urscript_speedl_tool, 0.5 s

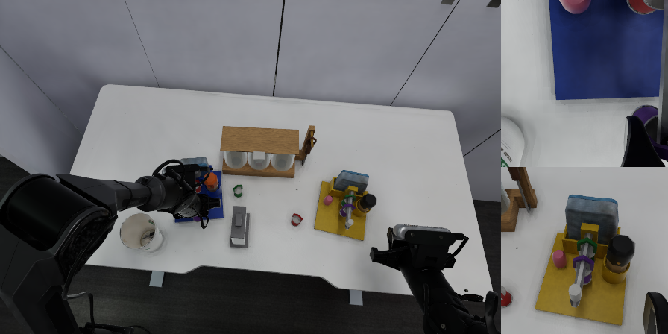R 299 630 145, 5 65 76, 100 1 -7, 12. L -143 767 238, 0 99 15, 100 -2 8, 27. Camera 858, 0 91 42, 100 0 0

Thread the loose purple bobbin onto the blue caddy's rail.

speedl(in_tool([0.000, 0.000, 0.000, 0.00, 0.00, 0.00]), a=5) # right
rq_move(242) # right
speedl(in_tool([0.002, -0.001, 0.002, 0.01, -0.01, 0.00]), a=5) # left
rq_move(202) # left
